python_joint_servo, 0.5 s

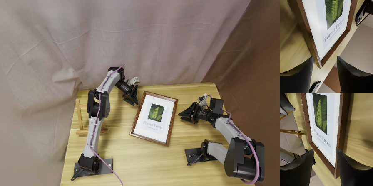R joints -16 64 20 -14 -52 32, 217 -221 79, 53 67 -52, -24 -47 -85, 41. L joints -21 148 132 -91 51 18, 336 47 77, -45 -66 -59, -27 -53 80, 42. Camera -93 43 917, 51 -3 -86, -11 -99 -3
right.servo_j([-0.283, 1.115, 0.351, -0.245, -0.908, 0.566])
right.gripper.move(0.041)
left.servo_j([-0.363, 2.590, 2.297, -1.586, 0.898, 0.310])
left.gripper.move(0.042)

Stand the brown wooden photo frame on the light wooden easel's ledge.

right.servo_j([-0.288, 1.122, 0.333, -0.228, -0.920, 0.554])
right.gripper.move(0.042)
left.servo_j([-0.368, 2.597, 2.289, -1.570, 0.876, 0.271])
